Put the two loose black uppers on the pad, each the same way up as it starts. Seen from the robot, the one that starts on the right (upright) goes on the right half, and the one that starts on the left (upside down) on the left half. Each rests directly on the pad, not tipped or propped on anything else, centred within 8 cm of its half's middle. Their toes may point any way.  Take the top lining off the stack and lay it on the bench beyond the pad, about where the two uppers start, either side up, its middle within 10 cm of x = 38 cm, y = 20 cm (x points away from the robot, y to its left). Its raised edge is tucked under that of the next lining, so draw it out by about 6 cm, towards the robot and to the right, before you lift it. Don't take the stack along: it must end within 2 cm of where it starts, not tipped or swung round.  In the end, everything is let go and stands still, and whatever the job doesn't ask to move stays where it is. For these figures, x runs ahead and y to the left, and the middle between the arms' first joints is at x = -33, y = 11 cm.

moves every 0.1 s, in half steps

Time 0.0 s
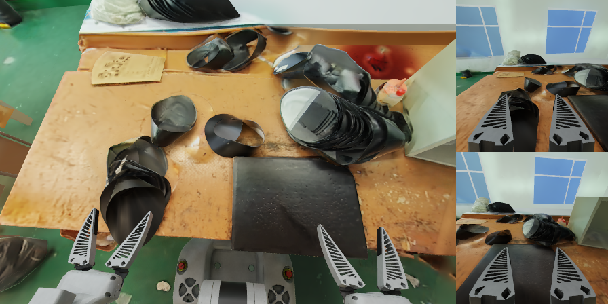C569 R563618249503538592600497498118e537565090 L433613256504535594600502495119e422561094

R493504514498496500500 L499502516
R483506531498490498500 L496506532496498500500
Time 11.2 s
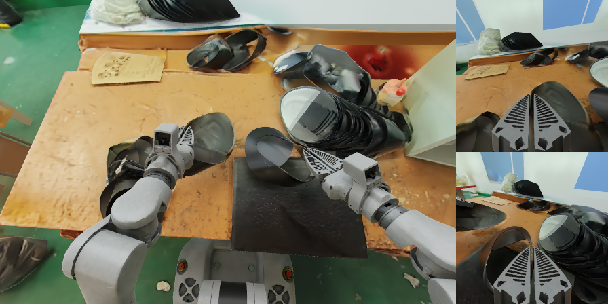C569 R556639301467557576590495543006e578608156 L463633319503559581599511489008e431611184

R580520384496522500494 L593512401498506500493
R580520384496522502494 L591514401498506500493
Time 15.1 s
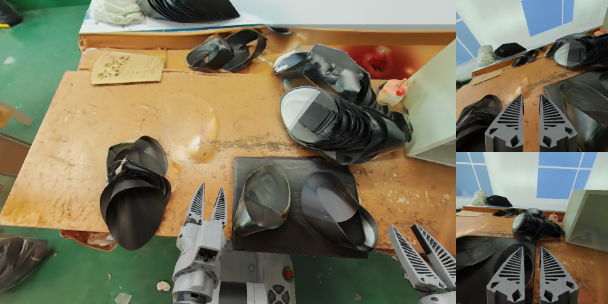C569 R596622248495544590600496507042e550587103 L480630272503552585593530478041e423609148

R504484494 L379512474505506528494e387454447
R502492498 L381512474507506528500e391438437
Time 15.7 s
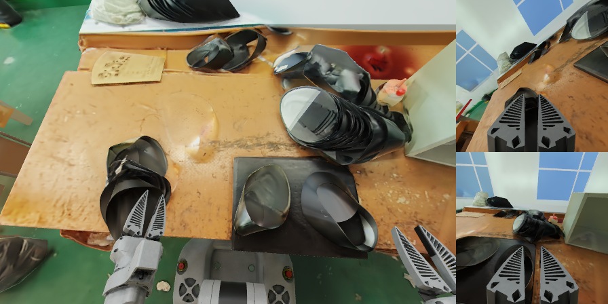C569 R596621248495543590600496507042e550586102 L440632267491543590578560480033e392586131

L396544461501508522500
L394548463499506518500
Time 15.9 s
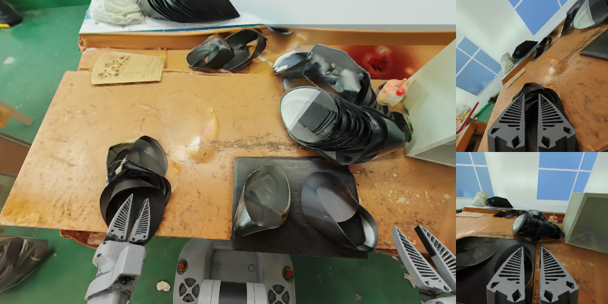C569 R596620248495543590600496507042e550586102 L428635265489540591572566479033e387575126

L394554463499504516500e478420455
L394558465499502514500e488438467
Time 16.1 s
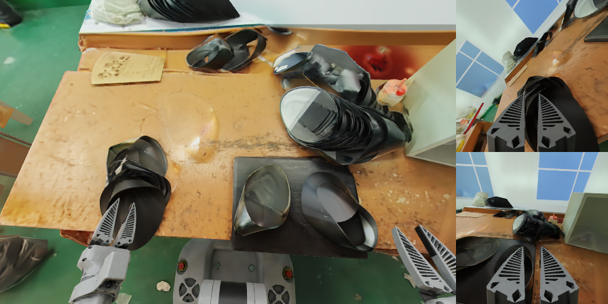C569 R596620248495543590600496507042e550586102 L416639263488539591568571479033e384568122

L406556470498502510500
L419550476500502508500
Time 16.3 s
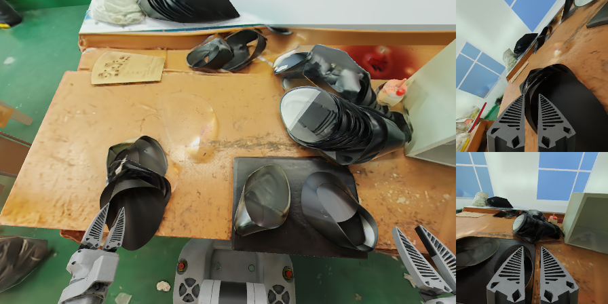C569 R596620248495543590600496507042e550586102 L407644260487538592565573479033e383564120

L445534483500502506500
L465522488
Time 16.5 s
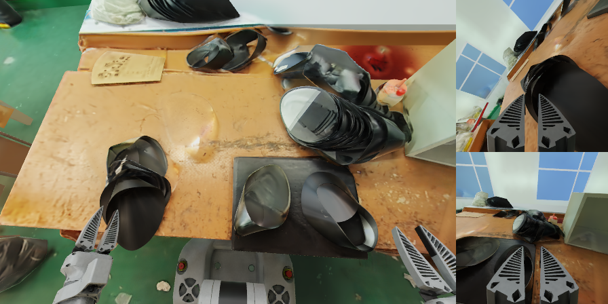C569 R596620248495543590600496507042e550586102 L402647259486538592563575478033e383562120

L486510495
L496506498
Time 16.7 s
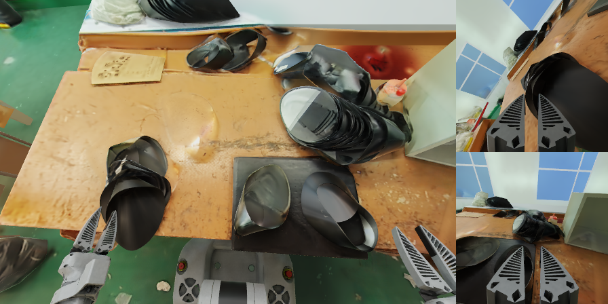C569 R596620248495543590600496507042e550586102 L400647258486538592562575478033e382561120

hold
hold
hold
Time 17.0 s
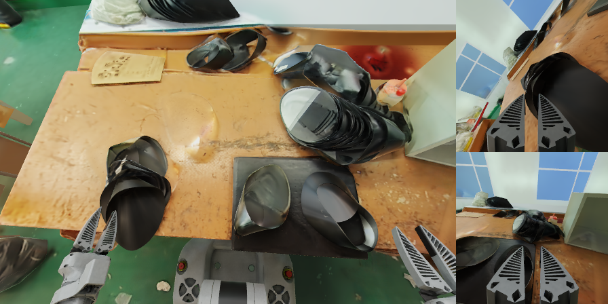C569 R596620248495543590600496507042e550586102 L400648258486538592563575478033e382561120

L498506508
L495510518500498500500
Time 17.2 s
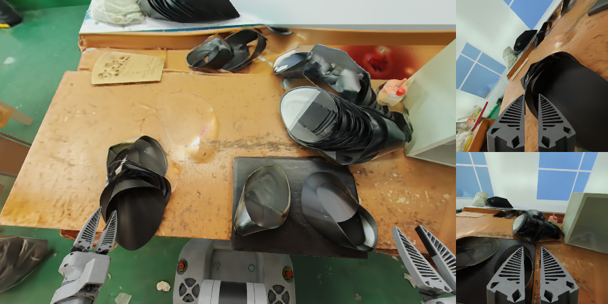C569 R596620248495543590600496507042e550586102 L400648259486538592563575478033e382562121

L492518536
L486528547
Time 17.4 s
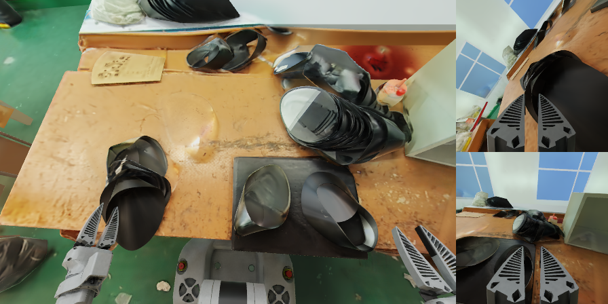C569 R596620248495543590600496507042e550586102 L399651263486538591563575479033e382565123

L484526549
L486522545
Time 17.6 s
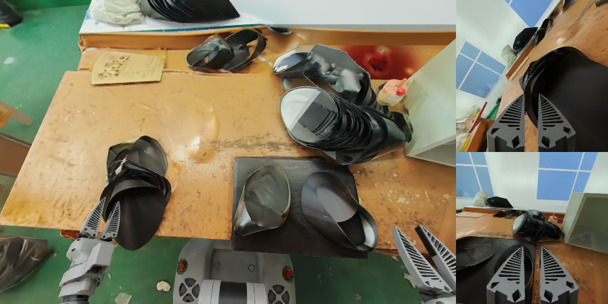C569 R596620248495543590600496507042e550586102 L398653267486538591563575479033e382569126

L492514532
L495510522
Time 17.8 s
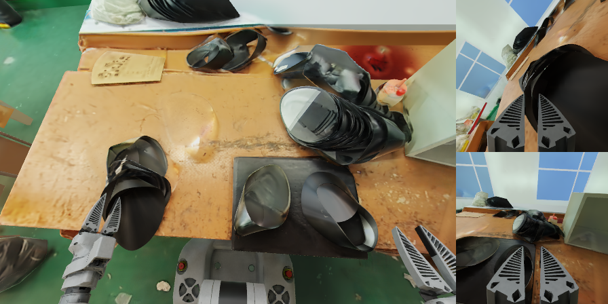C569 R596620248495543590600496507042e550586102 L397654270486538592563575479033e382571128

L496506510500498500467
L498504504500498500467
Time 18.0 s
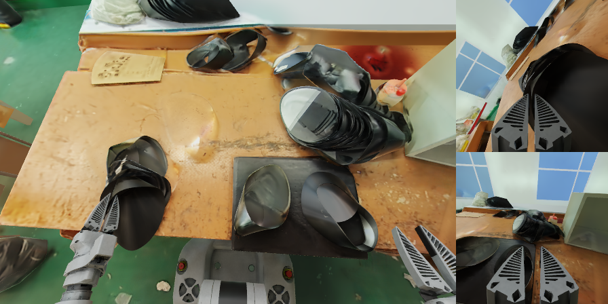C569 R596620248495543590600496507042e550586102 L397655271486537592563575479007e382571129

L498502502500500500488
hold
